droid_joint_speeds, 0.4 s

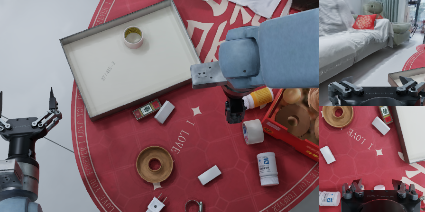R joints 69 72 -136 109 84 -23 -17, 403 -213 85, 2 -4 -100, 99 -16 2, 70. L joints 73 -80 -31 -114 -8 24 7, 534 198 127, 94 -17 -29, -18 -98 -1, 104. Camera 164 7 1101, 26 -7 -96, -26 -97 0

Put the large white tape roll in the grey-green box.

[0.08, -0.02, -0.13, 0.23, -0.16, 0.02, 0.09, 0.31, 0.00, 0.00, 0.00, 0.00, 0.00, 0.00, 0.00, 0.00]
